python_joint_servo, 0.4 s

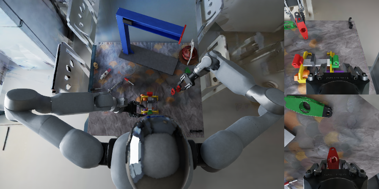R joints 7 36 -66 86 -159 -7 71, 410 -192 80, -24 44 -86, -88 -48 0, 34. L joints -19 -26 101 -126 -49 12 13, 250 25 98, 1 -71 -70, -100 -1 0, 45. Camera -8 28 1217, 31 1 -95, 2 -100 -1
right.servo_j([0.127, 0.636, -1.158, 1.498, -2.772, -0.122, 1.237])
right.gripper.move(0.034)
left.servo_j([-0.337, -0.459, 1.768, -2.198, -0.856, 0.203, 0.226])
left.gripper.move(0.045)

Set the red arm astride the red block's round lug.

right.servo_j([0.218, 0.661, -1.303, 1.482, -2.724, -0.162, 1.186])
right.gripper.move(0.000)
